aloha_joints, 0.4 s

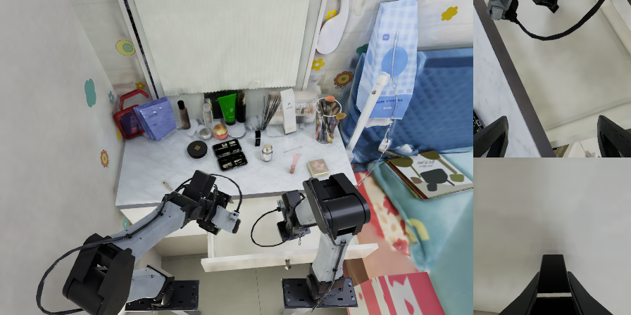R joints 12 107 23 4 1 -3, 220 -183 -98, 17 3 -99, 26 -97 2, 20. L joints -29 74 38 -26 19 87, 226 43 76, 23 -50 -84, -81 38 -44, 77. Camera -131 -4 924, 56 1 -83, -1 -100 -2
[-0.501, 1.294, 0.659, -0.457, 0.335, 1.510, 0.79, 0.212, 1.867, 0.405, 0.061, 0.009, -0.050, 0.20]

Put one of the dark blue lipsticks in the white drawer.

[-0.304, 1.474, 0.868, -0.535, 0.418, 1.448, 0.86, 0.198, 1.880, 0.397, 0.070, -0.013, -0.067, 0.08]
